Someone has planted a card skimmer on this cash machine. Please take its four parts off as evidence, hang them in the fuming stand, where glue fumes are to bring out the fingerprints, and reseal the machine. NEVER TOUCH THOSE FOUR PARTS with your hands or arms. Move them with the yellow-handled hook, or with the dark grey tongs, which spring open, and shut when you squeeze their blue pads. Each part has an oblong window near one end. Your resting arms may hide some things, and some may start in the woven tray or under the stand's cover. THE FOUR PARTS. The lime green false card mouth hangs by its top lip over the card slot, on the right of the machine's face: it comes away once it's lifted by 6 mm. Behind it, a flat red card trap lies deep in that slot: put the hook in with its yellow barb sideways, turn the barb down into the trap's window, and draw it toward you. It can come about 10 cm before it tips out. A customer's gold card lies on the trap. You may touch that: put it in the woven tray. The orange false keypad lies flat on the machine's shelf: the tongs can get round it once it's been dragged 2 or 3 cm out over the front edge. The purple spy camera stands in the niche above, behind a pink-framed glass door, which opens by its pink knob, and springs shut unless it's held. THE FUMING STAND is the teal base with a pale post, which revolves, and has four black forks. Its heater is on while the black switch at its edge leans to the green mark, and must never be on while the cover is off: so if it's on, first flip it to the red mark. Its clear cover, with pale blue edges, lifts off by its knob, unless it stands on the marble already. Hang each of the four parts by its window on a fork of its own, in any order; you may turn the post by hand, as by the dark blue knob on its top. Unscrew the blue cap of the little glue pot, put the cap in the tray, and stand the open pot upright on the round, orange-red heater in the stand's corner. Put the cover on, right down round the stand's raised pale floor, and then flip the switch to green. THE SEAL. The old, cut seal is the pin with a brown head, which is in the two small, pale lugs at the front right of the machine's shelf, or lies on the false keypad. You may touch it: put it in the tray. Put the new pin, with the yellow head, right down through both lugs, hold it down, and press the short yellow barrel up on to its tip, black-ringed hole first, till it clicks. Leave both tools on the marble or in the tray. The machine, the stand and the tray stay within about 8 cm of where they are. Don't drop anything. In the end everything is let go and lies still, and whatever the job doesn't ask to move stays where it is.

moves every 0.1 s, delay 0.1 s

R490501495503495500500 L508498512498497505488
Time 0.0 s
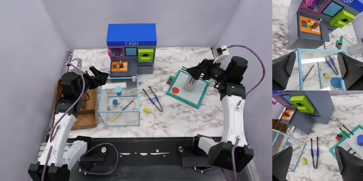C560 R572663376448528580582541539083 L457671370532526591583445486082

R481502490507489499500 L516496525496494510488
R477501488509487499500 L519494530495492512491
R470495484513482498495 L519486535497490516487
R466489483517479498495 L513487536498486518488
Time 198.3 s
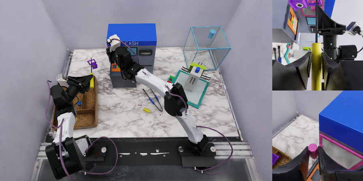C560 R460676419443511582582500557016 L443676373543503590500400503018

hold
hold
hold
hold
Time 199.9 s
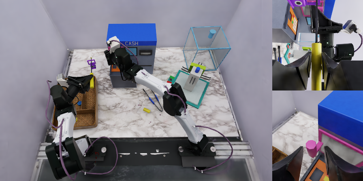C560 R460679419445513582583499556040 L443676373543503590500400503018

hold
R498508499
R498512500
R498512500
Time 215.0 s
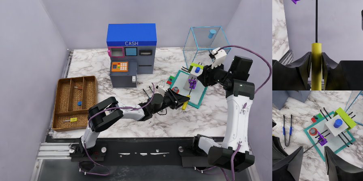C560 R581666367463552577589498545040 L569693348589503546502400502018

hold
hold
hold
hold
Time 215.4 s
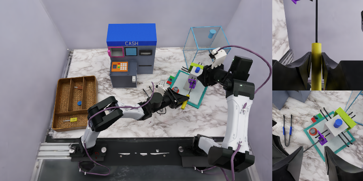C560 R581666367463552577589498545040 L569693348589503545502400502018

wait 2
L498501501
L497503502
L495504503
L493505504
L492507504
L492508504
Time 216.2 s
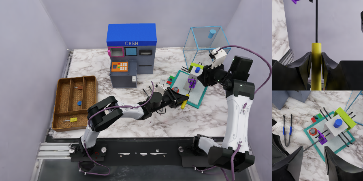C560 R581666367463552577589498545040 L568693349589503545502400502018

L493508501
L494508500
L495508499
L496507498
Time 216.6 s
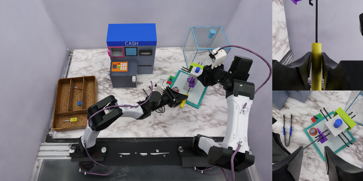C560 R581666367463552577589498545040 L567693350589502545502400502018

L496507499
L496507499
L497511499
L498512500
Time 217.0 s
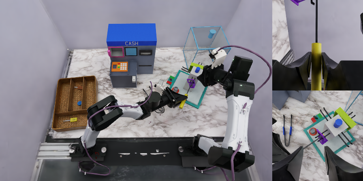C560 R581666367463552577589498545040 L567694350589502545502400502018

L499509501
L499509501
L499508501
L500507500
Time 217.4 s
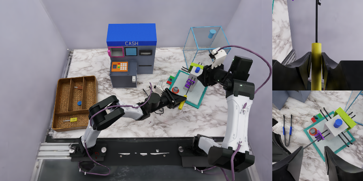C560 R581666367463552577589498545040 L567697350589502545502400502018

L500510500
L500511500
L499510499
L499508499
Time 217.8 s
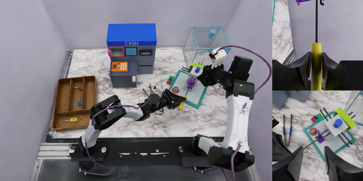C560 R581666367463552577589498545040 L567699350589502545501400502018

L499505499
L500502500
hold
L500502500
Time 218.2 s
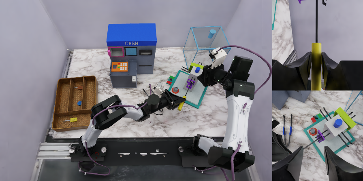C560 R581666367463552577589498545040 L566700350589502545501400502018

L500502500
L500502500
L500502500
L500502500
L500502500
L500502500
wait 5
L499502498
L498502496
L498502496
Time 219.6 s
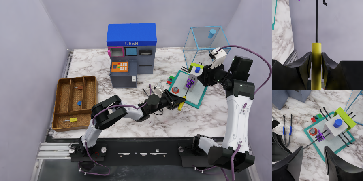C560 R581666367463552577589498545040 L566701350589502545502400502018

L499498498
L499497500
L499497500
L499497500
L499497500
L499497500
L499497500
L498497497
L497497494
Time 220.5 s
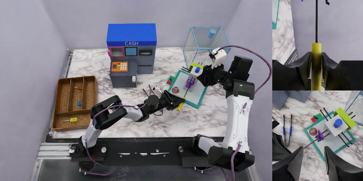C560 R581666367463552577589498545040 L566702349589503545502400502018

L495497492
L495497489
L495496488
L496496487
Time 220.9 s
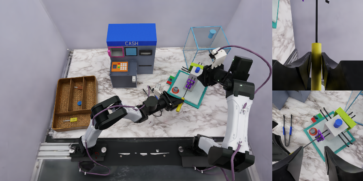C560 R581666367463552577589498545040 L564702348589502545501400501018

L497493487
L497490487
L497483488
L497479488501500496490
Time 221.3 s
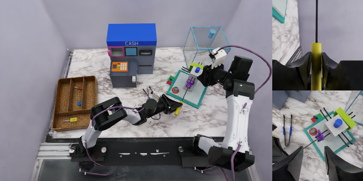C560 R581666367463552577589498545040 L562707345589507545506400504018

L498477491502500496490
L498478491502500496490
L497478491502500495490
L498479492502500495490
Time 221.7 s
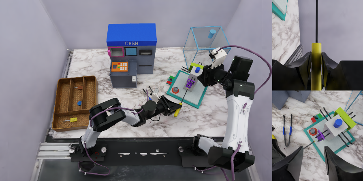C560 R581666367463552577589498545040 L561707343589507545506400504018

L499478494502500495490
L501475496502500494490
L501474497502500494490
L501475497502500494490
L501475497502500494490
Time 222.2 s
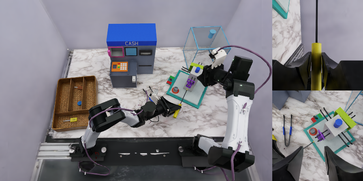C560 R581666367463552577589498545040 L561707342589508545507400504018

L501478497502500495490
L501484498501500496490
L501493499
hold
